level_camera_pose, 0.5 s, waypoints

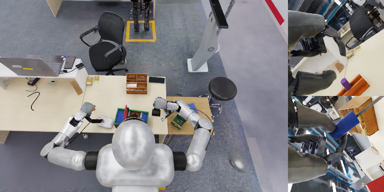R 113 1217 600, -7 68 73, -100 -5 -5, 19, tips 38 138 84, 42 166 117, 15 109 55, -1 115 59, -24 114 57. L -419 1236 550, -26 90 36, -47 21 -86, 36, tips 42 -118 95, 44 -152 129, 17 -105 64, 1 -110 63, -23 -110 63. Camera 1402, 0 88 48, 100 0 0
R528804400493568573400495495019t500500500i500500500m500500500r500500500l500500500 L395809387474590536453521414036t500500500i500500500m500500500r500500500l500500500

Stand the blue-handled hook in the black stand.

R528804401493568573400495495000 L395809387474590536453521414040i500501500
